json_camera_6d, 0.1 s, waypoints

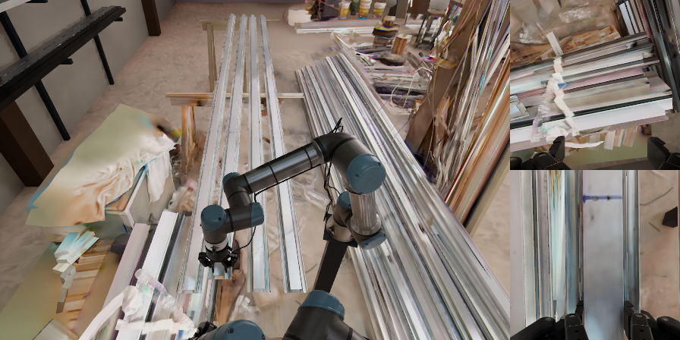R -130 365 1068, -1 74 67, 100 1 0, 42. L -158 428 637, -46 55 70, -30 64 -71, 88. Camera 1920, 1 -75 -67
{"right": {"position": [-0.130, 0.365, 1.068], "rotation": [0.003, -0.669, 0.743, 1.000, 0.008, 0.004], "gripper": 0.042}, "left": {"position": [-0.158, 0.428, 0.637], "rotation": [0.837, 0.532, 0.126, -0.301, 0.640, -0.707], "gripper": 0.088}}

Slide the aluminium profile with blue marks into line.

{"right": {"position": [-0.128, 0.371, 1.062], "rotation": [-0.004, -0.670, 0.743, 1.000, 0.003, 0.009], "gripper": 0.001}, "left": {"position": [-0.158, 0.428, 0.637], "rotation": [0.837, 0.532, 0.126, -0.301, 0.640, -0.707], "gripper": 0.088}}
